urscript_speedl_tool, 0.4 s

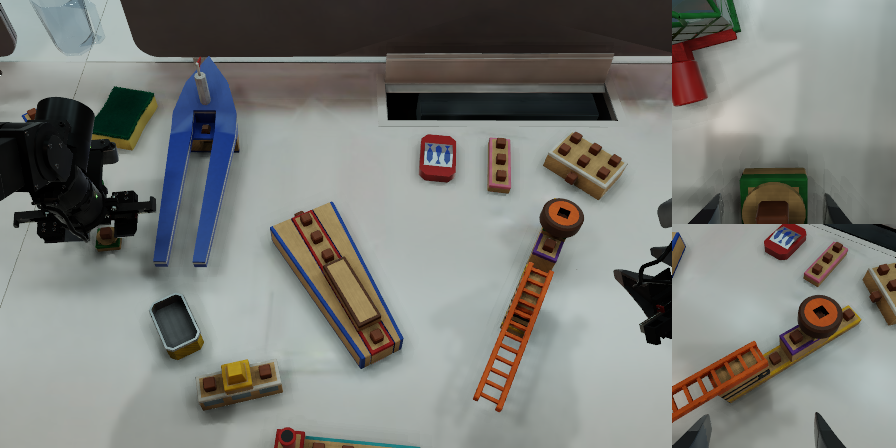R 308 530 317, -38 65 66, 86 -1 51, 50. L -313 699 470, -3 97 25, 99 0 10, 47. Camera 719, 0 82 57, 100 0 0

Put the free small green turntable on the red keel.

speedl(in_tool([0.000, 0.000, 0.000, 0.00, 0.00, 0.00]), a=5) # right
rq_move(107) # right
speedl(in_tool([-0.002, -0.001, -0.004, 0.00, 0.00, 0.00]), a=5) # left
rq_move(118) # left
